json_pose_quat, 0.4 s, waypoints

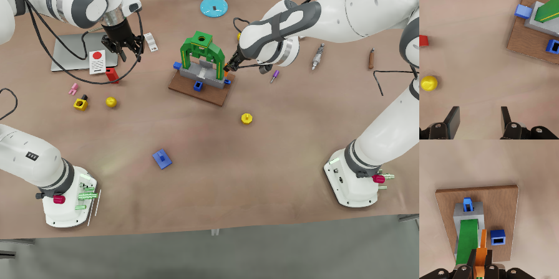R 386 -92 169, 12 48 -87, -90 43 11, 12. L 363 251 278, -3 -7 -100, -16 -98 7, 50. Camera -315 14 1057, 41 -2 -91, -6 -100 -1
{"right": {"position": [0.386, -0.092, 0.169], "rotation": [0.185, -0.505, 0.824, 0.179], "gripper": 0.012}, "left": {"position": [0.363, 0.251, 0.278], "rotation": [0.036, 0.996, -0.080, -0.013], "gripper": 0.050}}

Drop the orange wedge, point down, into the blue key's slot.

{"right": {"position": [0.405, -0.100, 0.128], "rotation": [0.221, -0.515, 0.817, 0.136], "gripper": 0.000}, "left": {"position": [0.392, 0.363, 0.251], "rotation": [0.028, 0.998, -0.047, -0.038]}}
